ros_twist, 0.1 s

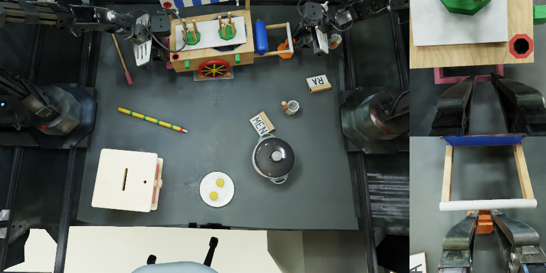R 241 -226 43, -5 69 -72, 100 8 0, 16. L 192 160 55, 4 -57 -82, -100 -8 1, 20. Camera -239 26 818, 22 1 -97, 2 -100 -1

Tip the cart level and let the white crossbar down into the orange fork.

right_twist: {linear: {x: -0.002, y: 0.006, z: -0.013}, angular: {x: 0.00, y: 0.00, z: 0.00}}
right_gripper: {position: 0.000}
left_twist: {linear: {x: 0.000, y: 0.000, z: 0.000}, angular: {x: 0.00, y: 0.00, z: 0.00}}
left_gripper: {position: 0.020}
